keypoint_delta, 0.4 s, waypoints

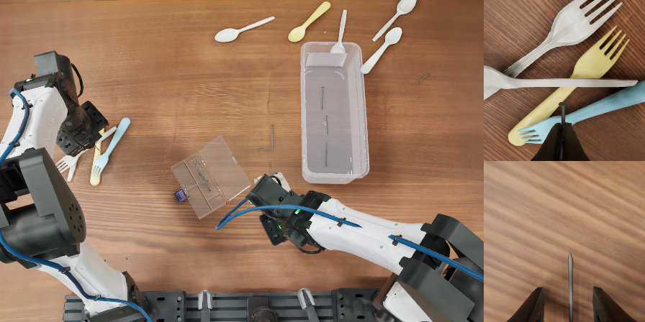R 80 885 147, -9 98 17, 89 0 45, 32. L -334 835 311, -9 100 4, 73 4 68, 1. Camera 901, -1 95 30, 100 1 0

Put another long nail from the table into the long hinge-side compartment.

R501506500500501491507501497 L669493437496497515499498525
